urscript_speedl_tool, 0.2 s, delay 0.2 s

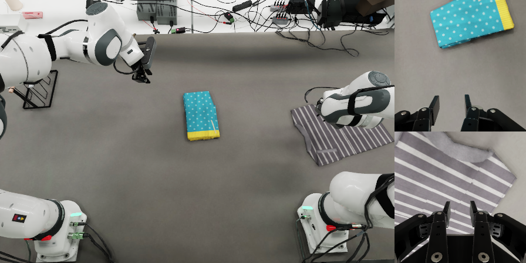R 576 959 484, 2 99 13, -69 -8 72, 32. L -205 838 609, 25 97 0, -14 4 -99, 40. Camera 1043, 1 92 39, 100 -1 0

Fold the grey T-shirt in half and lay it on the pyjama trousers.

speedl(in_tool([0.048, 0.089, 0.021, -0.06, -0.10, -0.69]), a=5) # right
rq_move(163) # right
speedl(in_tool([0.000, 0.000, 0.000, 0.00, 0.00, 0.00]), a=5) # left
rq_move(142) # left
